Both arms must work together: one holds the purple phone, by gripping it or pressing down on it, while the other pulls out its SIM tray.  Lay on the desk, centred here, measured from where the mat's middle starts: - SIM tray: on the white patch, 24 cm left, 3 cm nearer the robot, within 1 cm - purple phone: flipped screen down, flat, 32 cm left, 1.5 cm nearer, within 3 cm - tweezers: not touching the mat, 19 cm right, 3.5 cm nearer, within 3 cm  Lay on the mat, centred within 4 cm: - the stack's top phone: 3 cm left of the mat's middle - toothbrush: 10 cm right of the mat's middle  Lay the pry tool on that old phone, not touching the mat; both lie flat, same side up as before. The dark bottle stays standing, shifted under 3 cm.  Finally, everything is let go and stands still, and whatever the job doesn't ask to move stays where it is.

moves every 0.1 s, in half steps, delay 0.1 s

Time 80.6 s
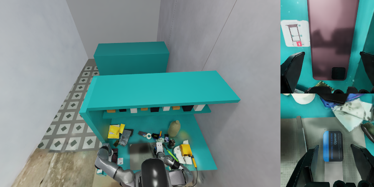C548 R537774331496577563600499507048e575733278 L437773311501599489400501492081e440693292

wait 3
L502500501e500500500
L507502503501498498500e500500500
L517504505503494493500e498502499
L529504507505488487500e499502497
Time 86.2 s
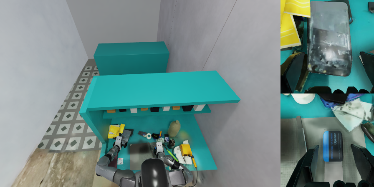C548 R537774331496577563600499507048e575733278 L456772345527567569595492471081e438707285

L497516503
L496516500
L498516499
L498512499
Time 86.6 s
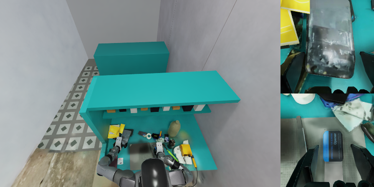C548 R537774331496577563600499507048e575733278 L456775346527567569595491471081e439710286

L501508498
L503504497
L508502497
L509502495
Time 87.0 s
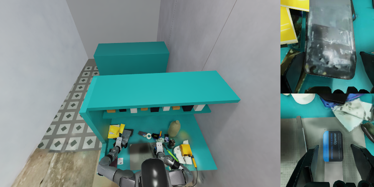C548 R537774331496577563600499507048e575733278 L456776346527567570596491472081e439711286

L506502496
L503504497500502504500
L501504496503502510500
L503506497504502512500
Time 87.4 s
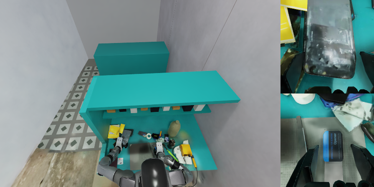C548 R537774331496577563600499507048e575733278 L457776346526567570596492472081e439711286

L503506497504502512500
L501504498503502508500
L501504496
L501502498499502502477
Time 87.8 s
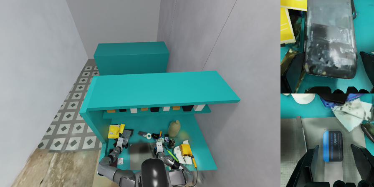C548 R537774331496577563600499507048e575733278 L457776345522567571596498472081e439711286

L501502498499502502477
L501502498499502502482
L498502499499502502482
L499498497499502502482
L498492495
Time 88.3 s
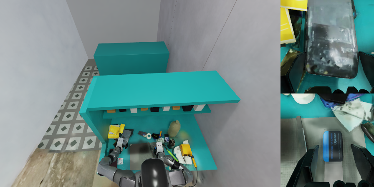C548 R538774331496577563600499507048e575733278 L457776345522567571596498472076e439711286

L498490493
L500486496
L500488500
L499488504
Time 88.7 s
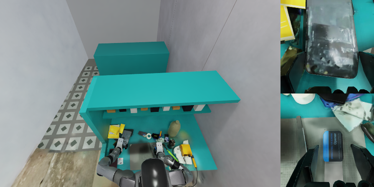C548 R538774331496577563600499507048e575733278 L457776344522568570596498471076e439710286

L497490507
L495490507
L494490509
L494490509
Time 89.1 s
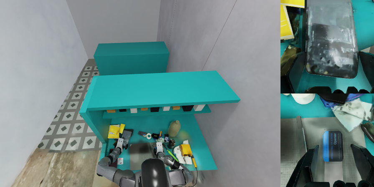C548 R538774331496577563600499507048e575733278 L458776343522568570596498471076e439709285

L497490507
L499492508
L500494506
L500496504
